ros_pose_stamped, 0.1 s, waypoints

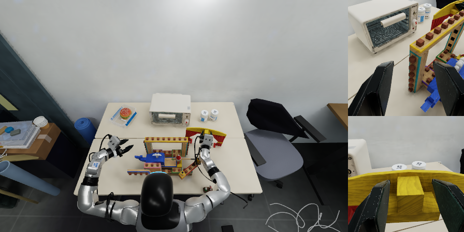R 442 -270 180, 97 -22 0, -22 -97 -1, 44. L 327 185 262, 65 -69 -31, -73 -69 0, 43. Camera -111 -44 1030, 63 -2 -78, -2 -100 1
right_pose: {position: {x: 0.4417, y: -0.2696, z: 0.1802}, orientation: {x: 0.702, y: -0.083, z: 0.703, w: 0.076}}
right_gripper: {position: 0.0439}
left_pose: {position: {x: 0.3265, y: 0.1850, z: 0.2618}, orientation: {x: 0.744, y: -0.321, z: 0.538, w: 0.234}}
left_gripper: {position: 0.0426}

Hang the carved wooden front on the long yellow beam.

right_pose: {position: {x: 0.4461, y: -0.2686, z: 0.1774}, orientation: {x: 0.700, y: -0.074, z: 0.706, w: 0.077}}
right_gripper: {position: 0.0087}
left_pose: {position: {x: 0.3265, y: 0.1854, z: 0.2617}, orientation: {x: 0.743, y: -0.325, z: 0.536, w: 0.235}}
left_gripper: {position: 0.0440}
